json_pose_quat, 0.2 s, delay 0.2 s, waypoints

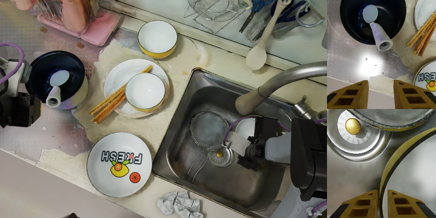R 277 -254 -125, 20 0 -98, 88 -45 18, 6. L 277 335 225, 41 -2 -91, -4 -100 1, 24. Camera 69 22 809, 35 1 -94, 6 -100 1
{"right": {"position": [0.277, -0.254, -0.125], "rotation": [0.053, 0.846, 0.524, 0.084], "gripper": 0.006}, "left": {"position": [0.277, 0.335, 0.225], "rotation": [0.009, 0.978, -0.018, 0.209], "gripper": 0.024}}

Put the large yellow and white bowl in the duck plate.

{"right": {"position": [0.253, -0.244, -0.065], "rotation": [0.050, 0.851, 0.517, 0.082], "gripper": 0.000}, "left": {"position": [0.278, 0.336, 0.225], "rotation": [0.007, 0.977, -0.018, 0.210], "gripper": 0.026}}
